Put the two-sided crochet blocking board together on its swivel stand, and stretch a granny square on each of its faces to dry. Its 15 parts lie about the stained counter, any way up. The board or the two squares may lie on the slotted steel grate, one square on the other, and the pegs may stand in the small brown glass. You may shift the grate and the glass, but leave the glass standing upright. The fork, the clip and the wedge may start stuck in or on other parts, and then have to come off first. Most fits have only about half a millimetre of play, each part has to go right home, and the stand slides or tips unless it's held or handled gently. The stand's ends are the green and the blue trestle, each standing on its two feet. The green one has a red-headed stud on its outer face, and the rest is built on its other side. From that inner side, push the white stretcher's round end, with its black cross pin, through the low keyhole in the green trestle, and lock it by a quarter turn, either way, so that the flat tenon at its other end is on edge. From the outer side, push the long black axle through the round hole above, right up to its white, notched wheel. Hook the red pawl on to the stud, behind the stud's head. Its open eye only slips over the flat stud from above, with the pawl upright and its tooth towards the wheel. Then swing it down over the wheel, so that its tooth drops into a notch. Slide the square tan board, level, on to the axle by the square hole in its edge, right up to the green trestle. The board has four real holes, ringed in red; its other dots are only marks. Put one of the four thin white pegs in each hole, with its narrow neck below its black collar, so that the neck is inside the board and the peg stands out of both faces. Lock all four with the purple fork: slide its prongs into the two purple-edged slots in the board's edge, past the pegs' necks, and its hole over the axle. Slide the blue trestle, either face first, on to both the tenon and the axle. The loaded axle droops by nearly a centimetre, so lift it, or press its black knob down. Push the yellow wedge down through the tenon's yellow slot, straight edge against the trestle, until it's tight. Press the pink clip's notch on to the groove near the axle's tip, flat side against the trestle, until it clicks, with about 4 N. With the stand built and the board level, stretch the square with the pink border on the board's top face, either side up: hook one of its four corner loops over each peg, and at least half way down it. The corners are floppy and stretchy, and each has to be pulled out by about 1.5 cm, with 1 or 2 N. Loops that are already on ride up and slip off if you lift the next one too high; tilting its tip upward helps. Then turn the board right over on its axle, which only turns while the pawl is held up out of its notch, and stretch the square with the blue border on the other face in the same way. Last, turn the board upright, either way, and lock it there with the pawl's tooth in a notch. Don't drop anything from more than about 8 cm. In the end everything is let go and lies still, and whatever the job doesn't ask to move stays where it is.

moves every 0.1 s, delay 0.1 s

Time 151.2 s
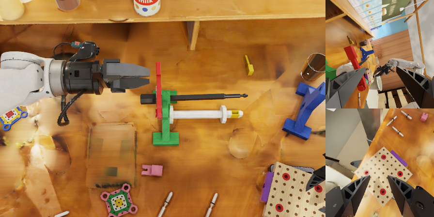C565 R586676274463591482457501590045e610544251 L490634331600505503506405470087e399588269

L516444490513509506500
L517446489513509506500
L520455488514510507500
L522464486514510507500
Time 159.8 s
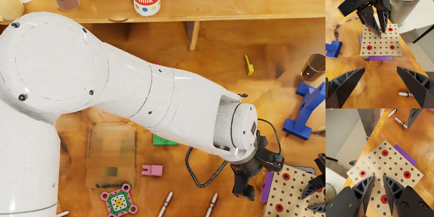C565 R586685273463591482457501590020e615553254 L554679286545588482464500407089e463570294

R500502501
hold
hold
R500500500
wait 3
L507510498499501495500
L513518496498501492500
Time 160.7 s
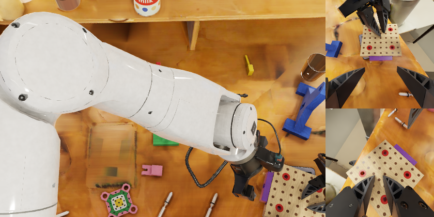C565 R586686273463591482457501590020e615553254 L555679286547587482464501407089e463571294

L508520494497500495500
L507516494498499496500
L507514496499499497500
L506513496498500498500
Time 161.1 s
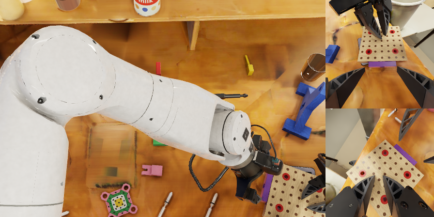C565 R586686273463591482457501590020e615553254 L559686285554582480464502407089e464578296

L505509497
L503508497
L503507498
L502506499
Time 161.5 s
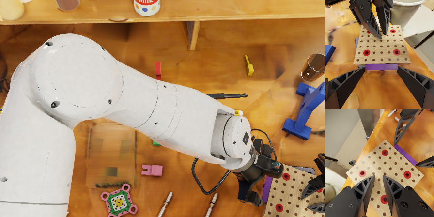C565 R586686273463591482457501590020e615553254 L561689284555581479464501407089e466582296

L502505499
L502505498
L502506498
L501505499
